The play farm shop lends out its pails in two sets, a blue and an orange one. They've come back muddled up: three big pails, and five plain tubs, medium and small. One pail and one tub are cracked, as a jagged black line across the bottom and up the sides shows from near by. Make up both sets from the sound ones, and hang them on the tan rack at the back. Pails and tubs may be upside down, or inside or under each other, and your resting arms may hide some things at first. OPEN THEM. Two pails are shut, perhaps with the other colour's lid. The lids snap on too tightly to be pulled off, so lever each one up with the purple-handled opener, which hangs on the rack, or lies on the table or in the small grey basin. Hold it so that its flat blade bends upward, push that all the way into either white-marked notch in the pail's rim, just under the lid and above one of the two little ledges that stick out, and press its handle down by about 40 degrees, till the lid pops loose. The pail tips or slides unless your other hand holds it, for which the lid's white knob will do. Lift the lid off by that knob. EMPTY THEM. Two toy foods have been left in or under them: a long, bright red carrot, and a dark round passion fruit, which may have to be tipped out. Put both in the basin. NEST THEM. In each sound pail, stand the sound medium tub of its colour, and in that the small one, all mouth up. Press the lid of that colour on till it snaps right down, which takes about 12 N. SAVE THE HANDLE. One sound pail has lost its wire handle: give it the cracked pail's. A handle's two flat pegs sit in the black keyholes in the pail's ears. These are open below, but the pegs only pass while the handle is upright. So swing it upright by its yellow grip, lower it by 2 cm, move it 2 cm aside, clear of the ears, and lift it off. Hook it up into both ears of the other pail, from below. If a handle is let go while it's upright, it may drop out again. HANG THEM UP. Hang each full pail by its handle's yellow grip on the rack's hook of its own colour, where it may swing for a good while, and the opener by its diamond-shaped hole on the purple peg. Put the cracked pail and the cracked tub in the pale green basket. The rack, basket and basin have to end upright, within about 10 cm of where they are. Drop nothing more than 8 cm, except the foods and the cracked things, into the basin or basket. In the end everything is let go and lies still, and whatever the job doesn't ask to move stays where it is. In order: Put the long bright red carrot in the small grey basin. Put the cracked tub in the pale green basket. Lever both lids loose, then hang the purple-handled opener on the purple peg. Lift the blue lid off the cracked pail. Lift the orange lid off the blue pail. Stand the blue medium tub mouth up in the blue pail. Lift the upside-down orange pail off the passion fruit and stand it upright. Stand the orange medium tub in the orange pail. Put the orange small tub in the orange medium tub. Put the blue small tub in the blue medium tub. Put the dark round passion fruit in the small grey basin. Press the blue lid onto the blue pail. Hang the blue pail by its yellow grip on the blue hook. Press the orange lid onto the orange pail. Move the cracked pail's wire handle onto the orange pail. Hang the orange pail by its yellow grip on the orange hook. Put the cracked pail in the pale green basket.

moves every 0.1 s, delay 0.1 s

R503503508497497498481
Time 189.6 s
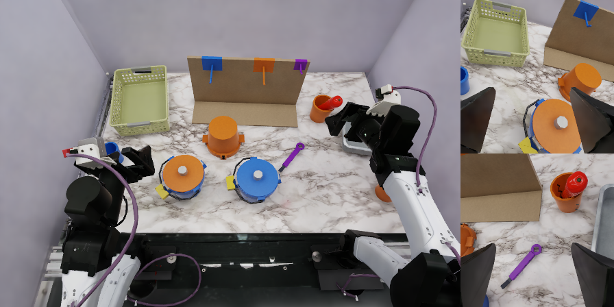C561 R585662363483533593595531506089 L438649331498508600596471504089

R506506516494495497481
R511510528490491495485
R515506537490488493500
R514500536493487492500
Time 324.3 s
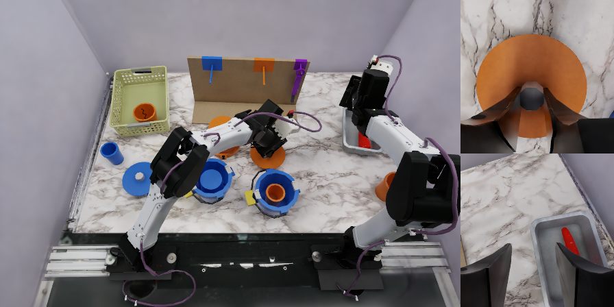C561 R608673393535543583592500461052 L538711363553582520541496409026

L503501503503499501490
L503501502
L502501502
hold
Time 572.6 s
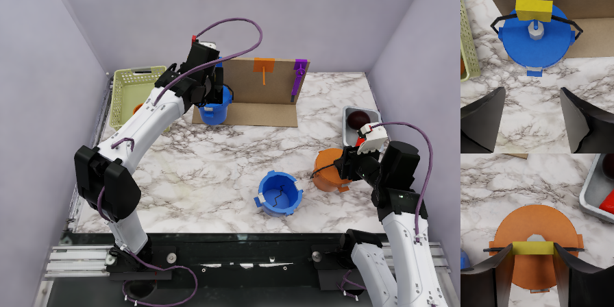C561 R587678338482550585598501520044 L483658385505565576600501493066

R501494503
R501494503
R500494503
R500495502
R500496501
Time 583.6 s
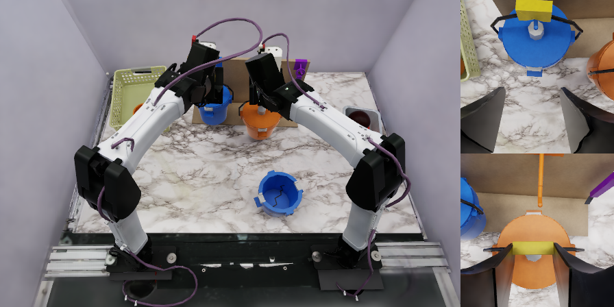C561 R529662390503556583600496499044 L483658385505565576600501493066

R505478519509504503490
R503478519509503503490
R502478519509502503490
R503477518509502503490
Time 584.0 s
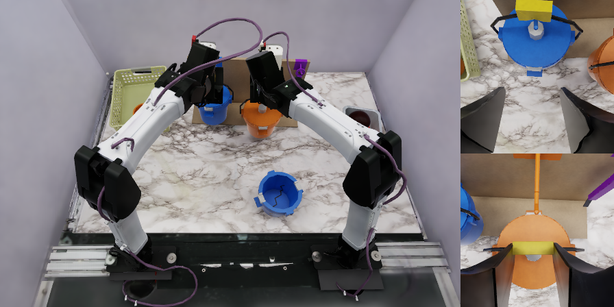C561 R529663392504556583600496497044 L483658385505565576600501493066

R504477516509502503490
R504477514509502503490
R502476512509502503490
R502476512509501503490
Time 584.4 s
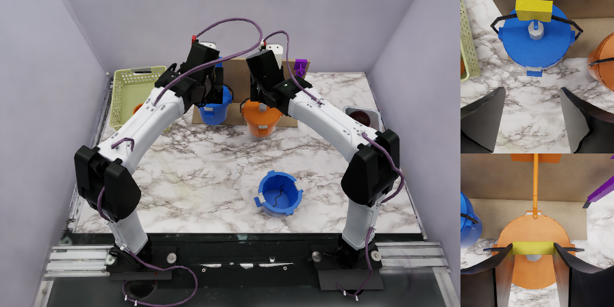C561 R530663393505556583600496497044 L483658385505565576600501493066

R502476512509501503490
R502477511509501503490
R501479509508502503490
R501483506506501503490
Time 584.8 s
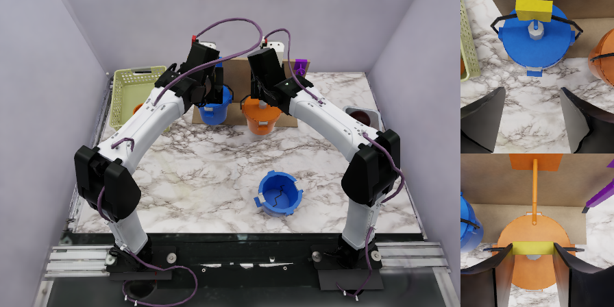C561 R530661395505553585600497496044 L483658385505565576600501493066

R501487503504501502490
R501491500503501501490
R502494499
R502495498
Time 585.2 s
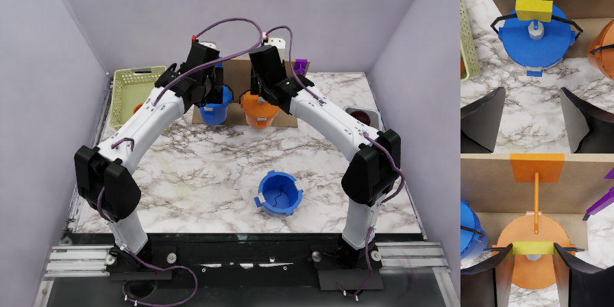C561 R530659397504550587600499496044 L483658385505565576600501493066

R502496497
R501496497
R501497497
R501497497
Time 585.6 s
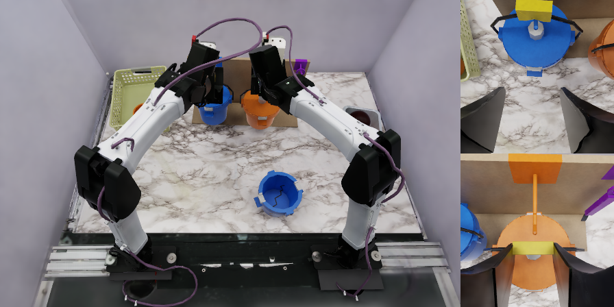C561 R530658397505549587600499495044 L483658385505565576600501493066

R500498497
R500501498
R500504499
R499506499
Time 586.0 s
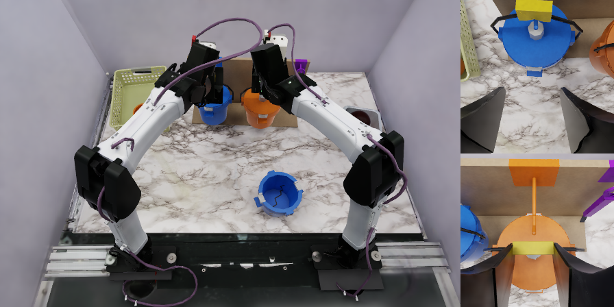C561 R531656396505548588600500495044 L483658385505565576600501493066

R499506499
R499506499
R499506499
R499505499
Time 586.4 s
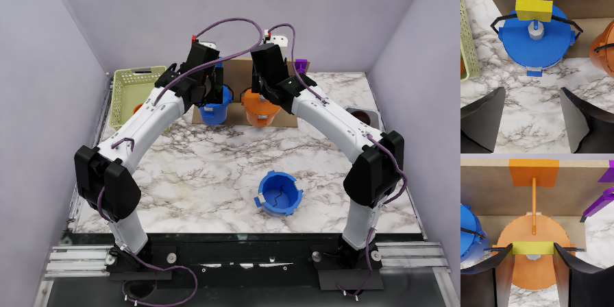C561 R531656396505548588600500495044 L483658385505565576600501493066

R499506499
R500505500
R500505500
R500505500
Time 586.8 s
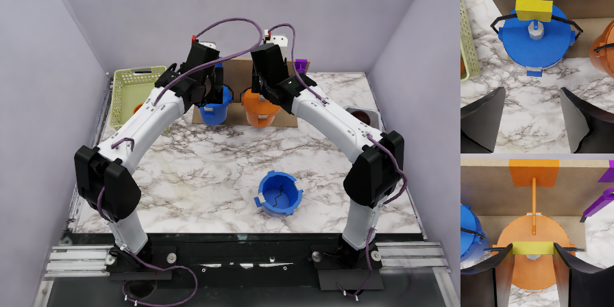C561 R531656396505548588600500495044 L483658385505565576600501493066

R500505499
R500505499
R500505500
R500503500
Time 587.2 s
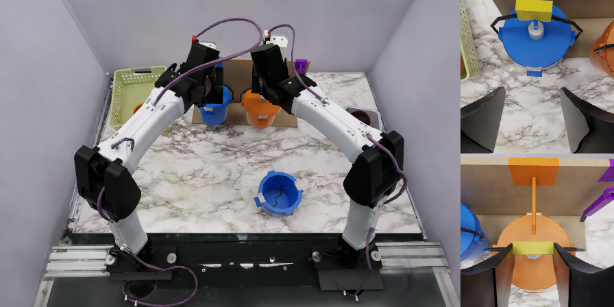C561 R531657396505549587600499495044 L483658385505565576600501493066

R500502500
R500502500
R499502500
R499502500
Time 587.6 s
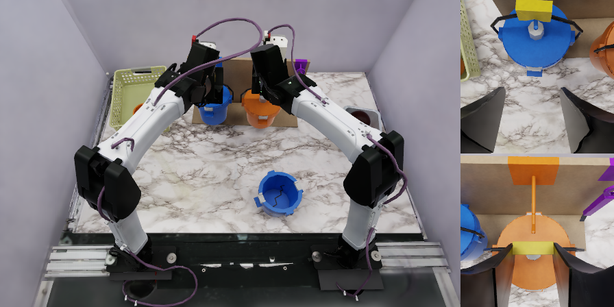C561 R531657396505549587600499495044 L483658385505565576600501493066

R499502500
R500502501
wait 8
R499503504
R500505508
R500506515
R500503521
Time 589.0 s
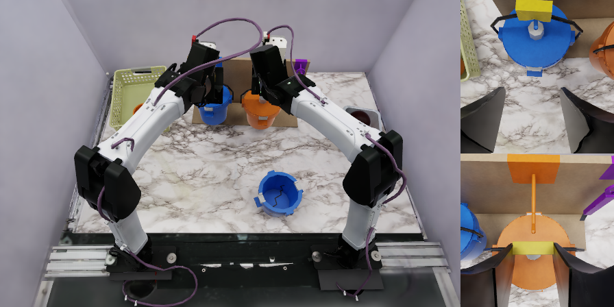C561 R531659396505550586600498495044 L483658385505565576600501493066

R501499525
R501493525502499502490
R501489519503499502490
R501490520504499503490
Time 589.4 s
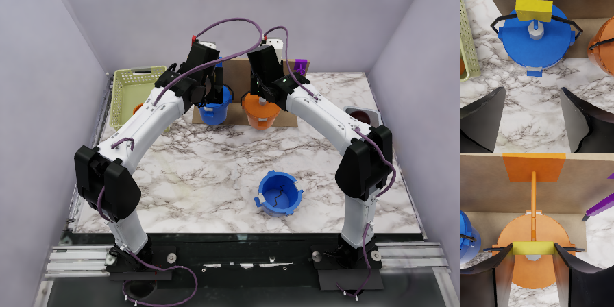C561 R531663400506554584600495496044 L483658385505565576600501493066

R501493521506500504490
R501495522506500505490
R501498523506501505490
R501500524506501505490
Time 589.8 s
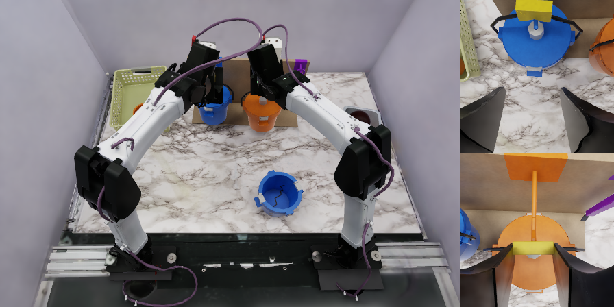C561 R531663400506554584600494497044 L483658385505565576600501493066

R501501524506501505490
R501502525506501505490
R501502525506501505490
R501502525506501506490
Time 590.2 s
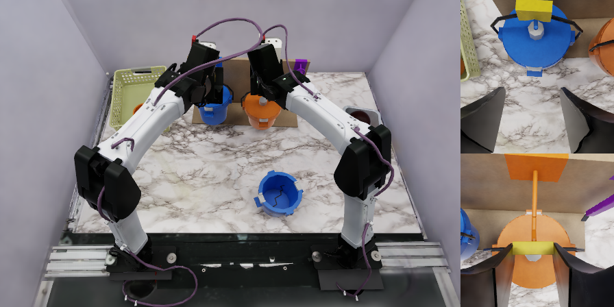C561 R530663400506554584600494497044 L483658385505565576600501493066

R501501525507502506490
R501501525507502506490
R502501525507502505490
R502501525507502505490
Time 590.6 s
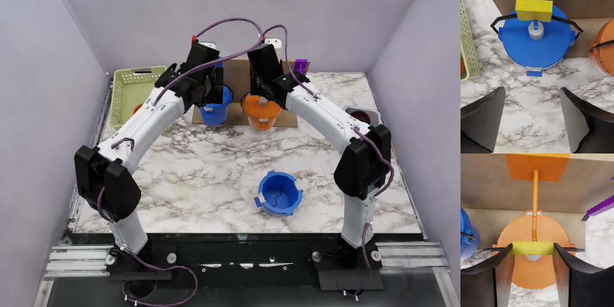C561 R530663400505554584600494497044 L483658385505565576600501493066

R502501525507502505490
R502501525507502506490
R502501525507502506490
R502501525507502506490
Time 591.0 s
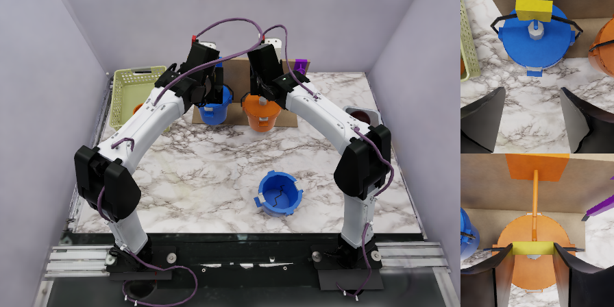C561 R530663400505554584600494497044 L483658385505565576600501493066

R502501525507502505490
R502501525507502505523
R502501525507502506523
R502502523506502505520
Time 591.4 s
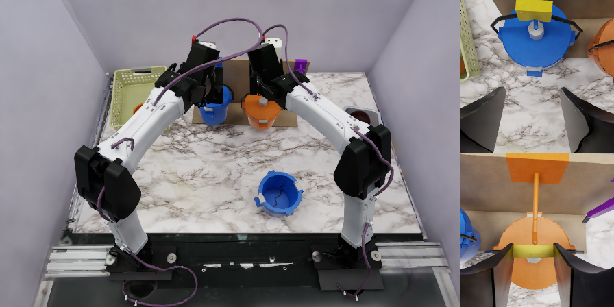C561 R530662402505552586600496496055 L483658385505565576600501493066

R502508510
R498513501497498499500
R497513496495498498500
R498510495496498498500
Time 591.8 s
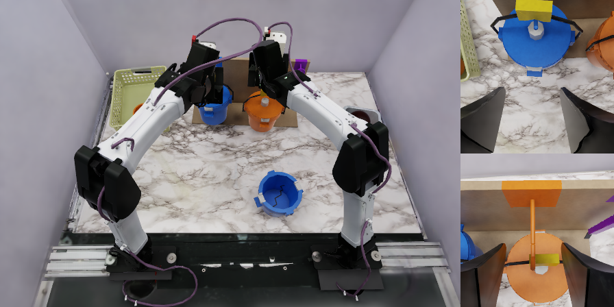C561 R531662408505547588600501494065 L483658385505565576600501493066

R499507495496498498500
R500505495497499499500
R501504495497499498500
R501502496
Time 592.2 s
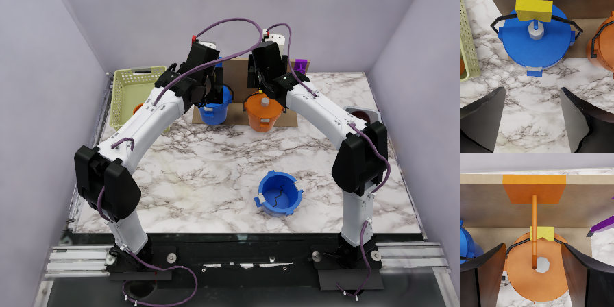C561 R531663407504549587600500495065 L483658385505565576600501493066

R500501497
hold
R500498500
R501497501
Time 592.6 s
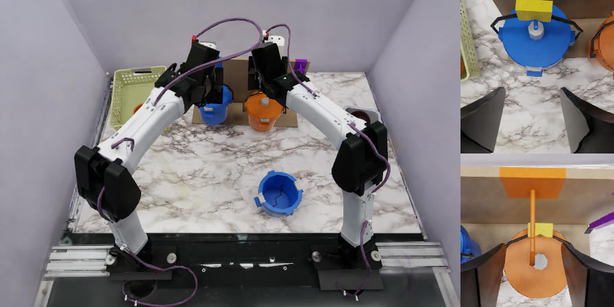C561 R531664406505550586600499495065 L483658385505565576600501493066

R501497501
R500497501
R499497501
R500497501
R500497501
R500497501
R500497501
R500497501
R500497501
R499498501
R500498501
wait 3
R501505496502504501493
R503512493503508500493
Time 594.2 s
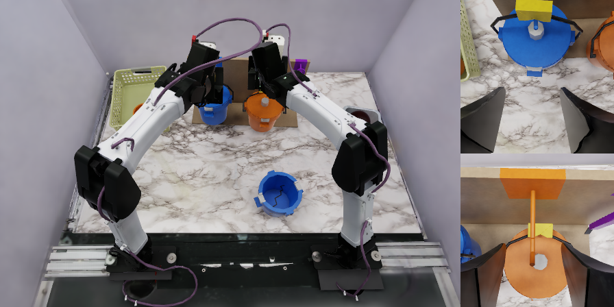C561 R531664406505550587600499495065 L483658385505565576600501493066

R505521489505512500494
R506526485505514500500
R506520485506514501500
R506509491507511503500
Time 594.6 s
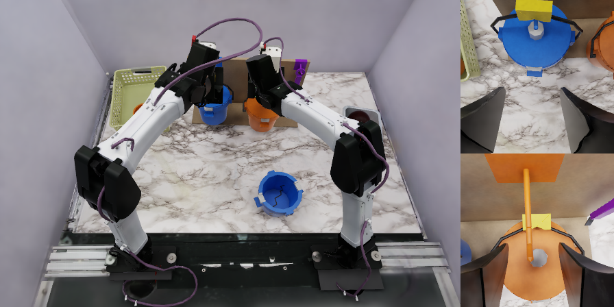C561 R532673404513550586599495488059 L483658385505565576600501493066

R507501496508509504500
R507500498506507503500
R506500497505505503500
R505500496504504503500
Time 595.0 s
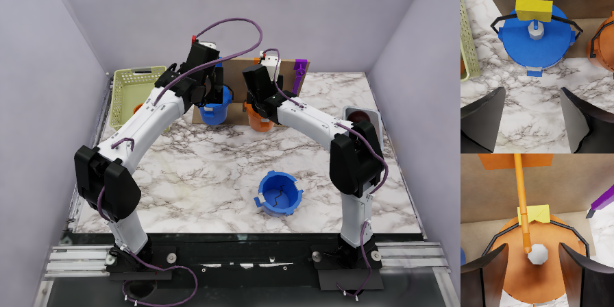C561 R533677403517546587598496482059 L483658385505565576600501493066

R505504495503503502500
R505505495502503501500
R505504496502503502500
R504502496502503502500
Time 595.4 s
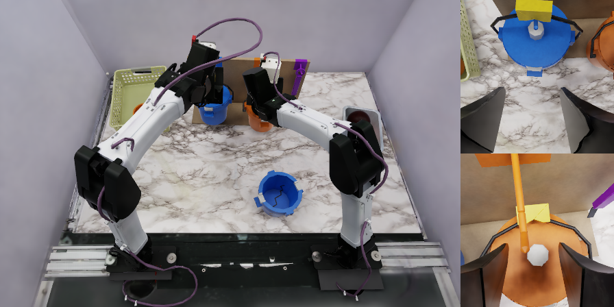C561 R533679403518545588598497481059 L483658385505565576600501493066

R504502495502503501500
R505502495
R505501495
R505501494
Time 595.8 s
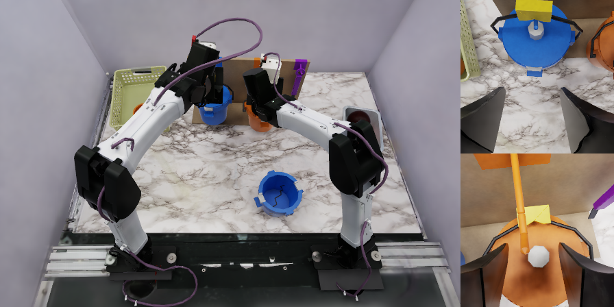C561 R533679403518544588598498481059 L483658385505565576600501493066

R504502494
R504501494
R502496496
R500492498
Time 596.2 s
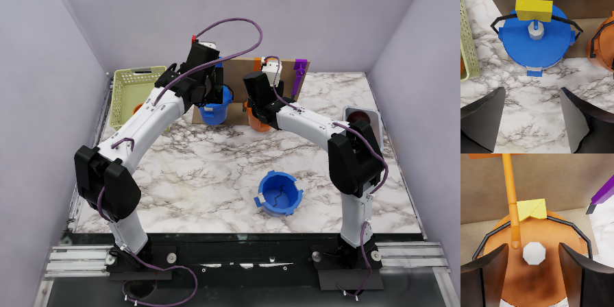C561 R534682402520545587598497479059 L483658385505565576600501493066

R499490500
R499493500
hold
R499502500
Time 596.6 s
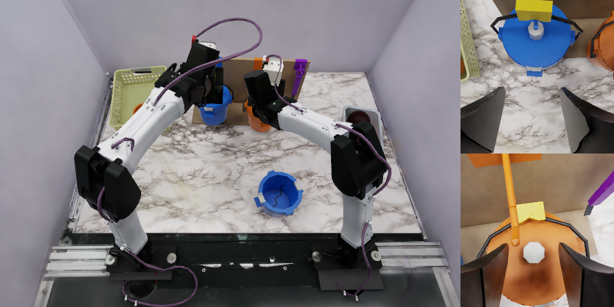C561 R534679402520543588598499478059 L483658385505565576600501493066

R500503500
R500503500
R500503500
R500503500
R500503500
R500503500
R500503500
R500503500
R500503500
R500502500
R500502500
R500502500
R500507501499499500491
R499511501498499500491
R499514501498499500493
R499517501
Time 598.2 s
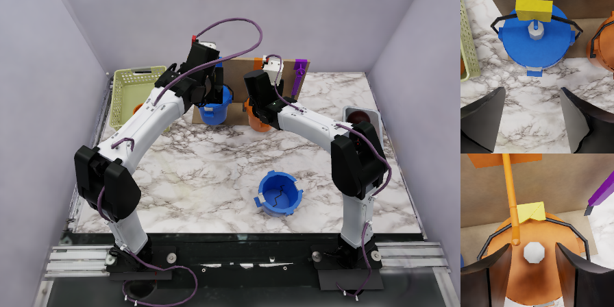C561 R534679402520543588598499478051 L483658385505565576600501493066

R499520501
R499522501
R498520502
R498520502
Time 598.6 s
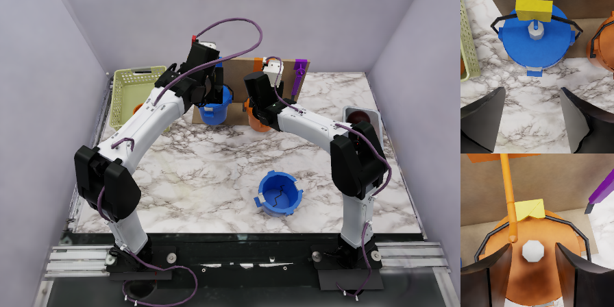C561 R534681401520543588598499478051 L483658385505565576600501493066

R498521502
R499520502
R498518502
R498515502
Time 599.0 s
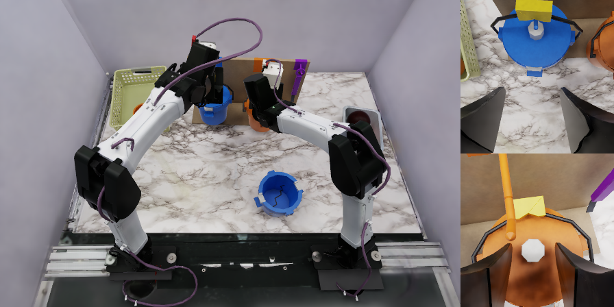C561 R534683402520543588598499478051 L483658385505565576600501493066

R498514502
R499513502
R499513502
R499513501
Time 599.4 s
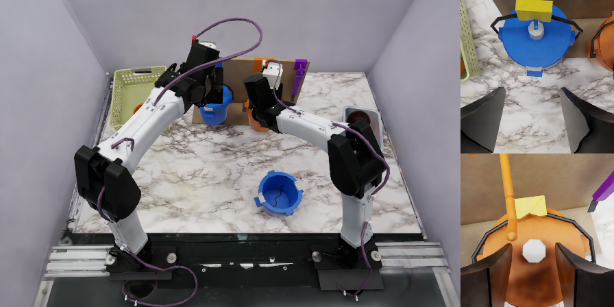C561 R534684402519543588598499479051 L483658385505565576600501493066

R499510500
R499504500
R500502499
R500502499
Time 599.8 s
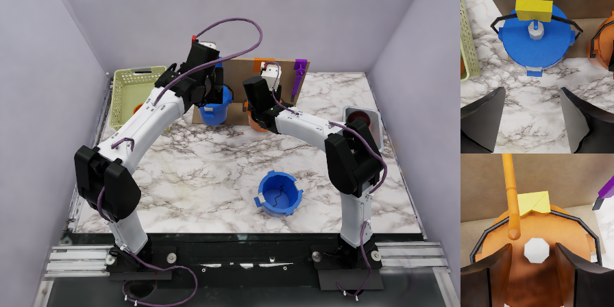C561 R533686402519544588598499479050 L483658385505565576600501493066

R500502499
R500502499
R500502499
R501502499
R501502499
R500502499
R500502499
R500502499
R501502499
R501502499
R501502499
R500502499
R500502499
R500502499
R501502499500500499460
R501502500500500499460
R501502499499501499460
R500502499499500499475
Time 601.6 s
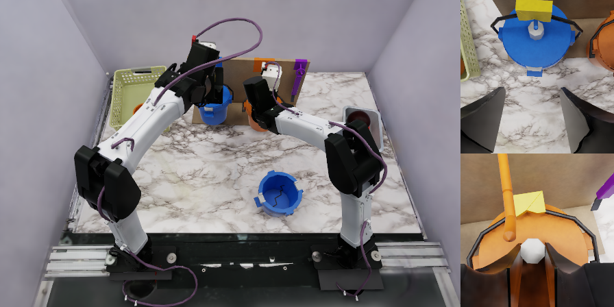C561 R534685402520543588598500478026 L483658385505565576600501493066

R500502499499499499475
R500502499499499499475
R500502499
R500502499
R500502499
R501502499
R500502499
hold
R500502499
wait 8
R501499499
R501496499
R501491499
R500487498
R500482498
R501478498
R501475494
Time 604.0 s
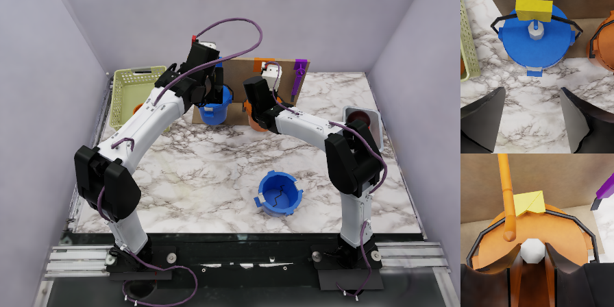C561 R534685402519544588598499479026 L483658385505565576600501493066

R501472491
R501471486
R501468482
R502468479
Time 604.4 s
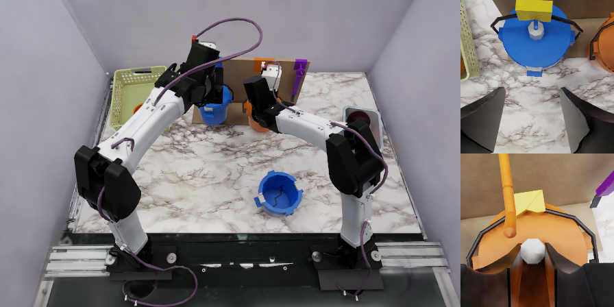C561 R534685400519547586598498480026 L483658385505565576600501493066

R503467478503501501490
R508467477505501501490
R513467475506500502490
R519467474506500502490
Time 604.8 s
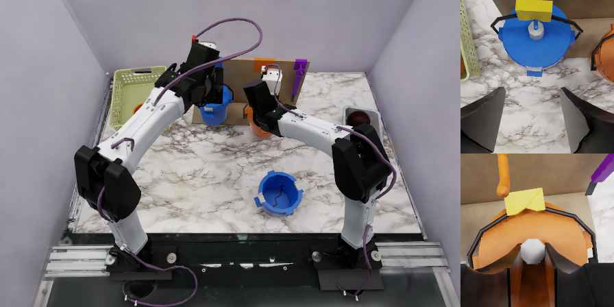C561 R535685393518549585598496482026 L483658385505565576600501493066

R523467476507499502490
R527467476508499502490
R530467476509499503490
R533466476510499503490
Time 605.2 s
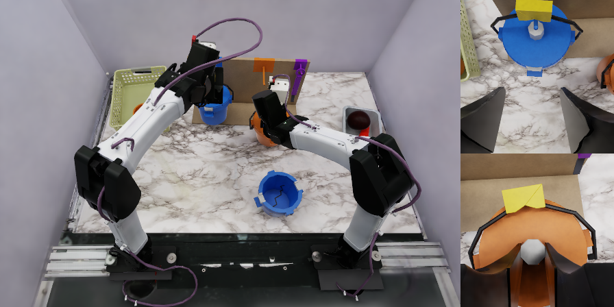C561 R541687381514552584599494487026 L483658385505565576600501493066

R534464478511499504490
R534464479511499505490
R533465480512498505490
R532465480512498505490
